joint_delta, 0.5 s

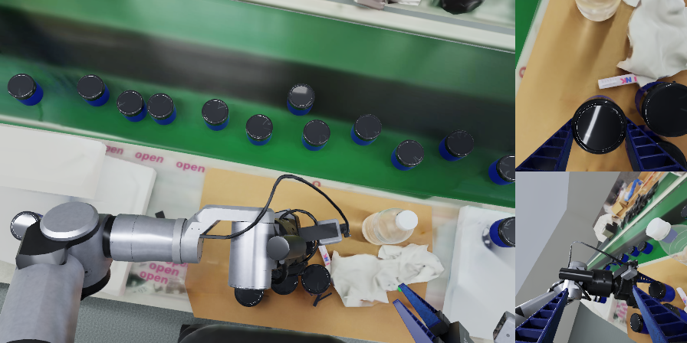R joints 55 -25 -27 -126 -141 68 -132, 174 -233 285, 75 66 -4, 27 -35 -90, 87. L joints -53 23 -71 -104 41 71 75, 257 -92 43, 11 -38 -92, -96 -27 0, 59. Camera 192 -9 1023, 21 2 -98, 9 -100 0

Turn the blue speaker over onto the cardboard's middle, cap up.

R500500500500500500500501 L504498498506496495502488
